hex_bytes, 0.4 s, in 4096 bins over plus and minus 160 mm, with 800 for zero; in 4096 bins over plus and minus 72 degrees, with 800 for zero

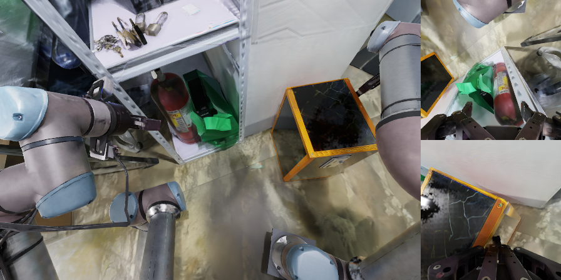R 495 655 465, -40 91 -7, 77 38 51, 0. L -254 443 281, 15 87 47, -96 1 29, 88. Camera 1048, -12 90 42, 99 14 0

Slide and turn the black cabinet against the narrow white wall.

90078086F7F38117BBFFD800800800800800800000
